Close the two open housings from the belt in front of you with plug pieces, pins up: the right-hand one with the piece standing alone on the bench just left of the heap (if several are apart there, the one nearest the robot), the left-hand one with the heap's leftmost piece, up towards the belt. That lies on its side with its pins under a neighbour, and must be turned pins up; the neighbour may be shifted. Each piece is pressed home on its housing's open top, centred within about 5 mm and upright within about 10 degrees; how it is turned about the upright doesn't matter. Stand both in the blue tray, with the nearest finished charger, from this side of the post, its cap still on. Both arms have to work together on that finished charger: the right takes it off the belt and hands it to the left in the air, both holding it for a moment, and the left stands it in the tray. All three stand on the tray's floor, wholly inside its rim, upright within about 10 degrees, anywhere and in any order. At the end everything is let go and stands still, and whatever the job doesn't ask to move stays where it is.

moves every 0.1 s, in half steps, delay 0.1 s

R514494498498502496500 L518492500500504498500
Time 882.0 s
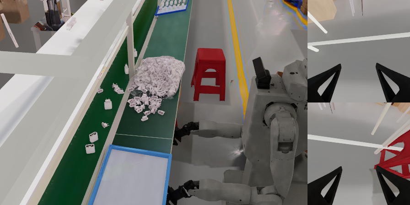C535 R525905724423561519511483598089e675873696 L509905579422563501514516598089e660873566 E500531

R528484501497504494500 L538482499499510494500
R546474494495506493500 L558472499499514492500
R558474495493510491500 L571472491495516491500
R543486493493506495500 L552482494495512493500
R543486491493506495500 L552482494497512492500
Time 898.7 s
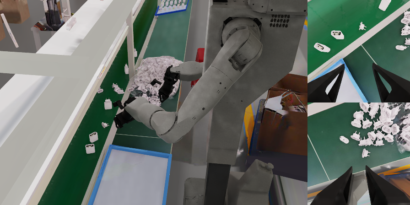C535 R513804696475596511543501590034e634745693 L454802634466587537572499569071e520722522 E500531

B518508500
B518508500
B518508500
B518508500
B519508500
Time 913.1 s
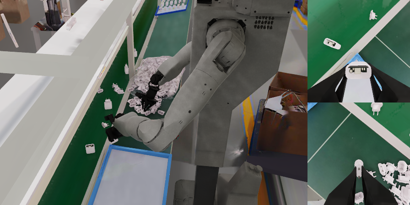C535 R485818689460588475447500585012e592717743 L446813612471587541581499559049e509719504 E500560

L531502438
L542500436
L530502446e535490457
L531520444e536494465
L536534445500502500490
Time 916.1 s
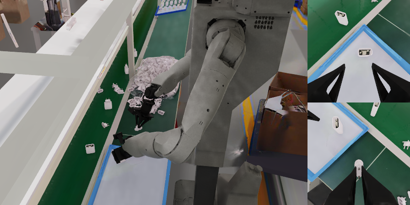C535 R478807632463589474444501583012e576738719 L457812581467580551584500554069e526708479 E500560

R472482449 L508504433507502505500
R482488440498498502490 L502502431505502505500
R488494433e456508467 L498492438513504508500
R485496427e445506464 L497488428517504510500
R482486438496496500490 L498500434507502507500
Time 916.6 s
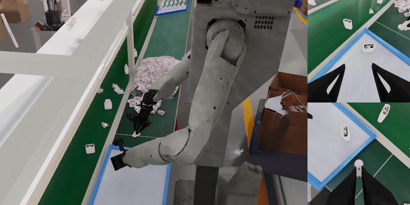C535 R477809616464590475443500582012e567741710 L457810566464568564586498550069e533702471 E500560

R469484447 L497500430507502507500
R474494449 L497492440511504509500
R479502448e452500470 L497490442513504508500
R485496445e447494478 L501498443509502505500
R482490468 L499500458
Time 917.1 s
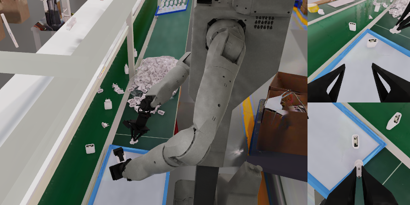C535 R475809603465590473442502581012e559743703 L456809552462560570588500548069e537698467 E500560

R464490488 L499498472502500504500e515498494
R472502489e458484499 L497494476504500503500e516500496
R479508491e452480502 L505500479504502503500
R477500491 L511506476502502502500
R468494498 L507504479502502500500
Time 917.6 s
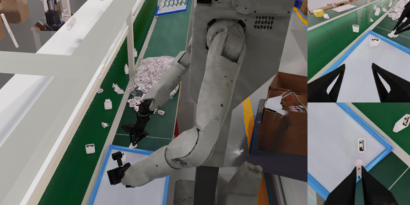C535 R470810600463589473442501582012e550741702 L455808547460556573588501548069e539698466 E500560

R477498493 L502498480502500502500
R484502488e462482501 L500498480502500502500
R484502488e456478503 L502498482504500501500
R481494496 L502500486
R474486505 L503502492
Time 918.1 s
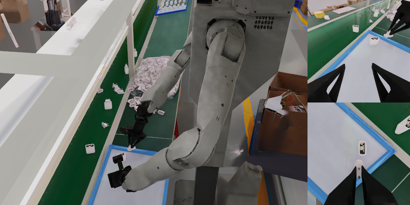C535 R468812598464589473442501582012e545739702 L455808544460554574588500547069e540698466 E500560

R488490501 L503500496
R496494499
R496494499
R496496499
R496496499
R496496499
R498496500
R498496500
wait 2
R478500487
R458502473
R445502462500498502490
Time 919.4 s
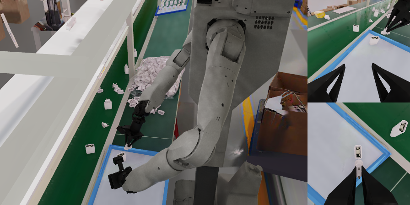C535 R462812598462589475443499582012e541738700 L455808543460554574588500547069e540697466 E500560

R446500456e439482459
R464510472e450480474
R480522488
R494522501502500498490
R509528509
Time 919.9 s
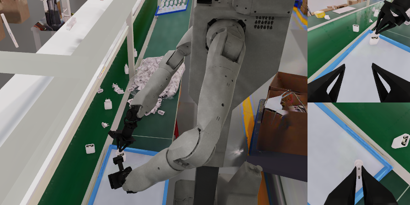C535 R454815592461588474443499582012e533736693 L456808543460554574588500547069e540697466 E500560

R519526508503498494490
R523524509503498494490e491490507
R526528515505500491490e489488509
R529532521505498491490
R517522520505500493490
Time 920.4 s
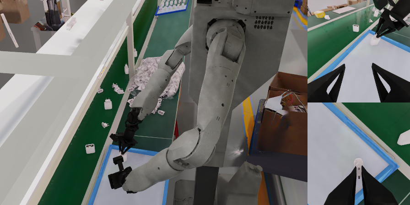C535 R457818591464590473442501581012e531735693 L456808543460554574588500547069e540697466 E500560

R514520518505500495490
R503506512502500500490
R493494505500500502490
R486480500499502504490
R484468498497502504490
R488476501e485486510
R492484501e487486508
R493492505
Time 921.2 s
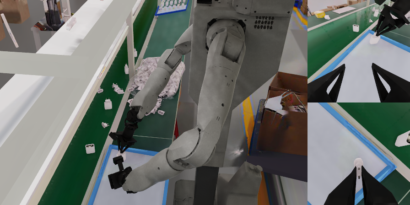C535 R455815591463589473442501581012e530734694 L456808543460554574588500547069e540697466 E500560

R499498504
R502500504
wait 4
R502508502
R502514500
R502516500
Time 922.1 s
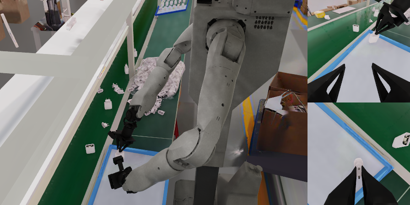C535 R454815592461588473442500582012e529733694 L456808543460554574588500547069e540697466 E500560

R502514500
R503510496
R503506494e487492496
R503504492500498500523e488492497
R503500494500498498523
